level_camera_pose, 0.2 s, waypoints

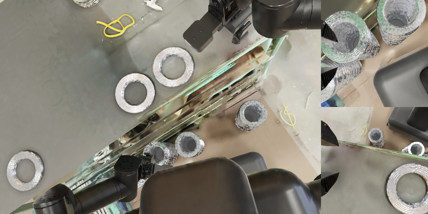R 35 759 300, 0 100 0, -70 0 71, 44. L -285 1276 -64, 0 100 1, -17 1 -99, 43. Camera 853, -19 97 14, 98 19 0
R509690325500600500430500571044 L429819234500600501483501401043

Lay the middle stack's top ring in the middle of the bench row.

R509690325500600500430501571044 L428821233500600500484500401044
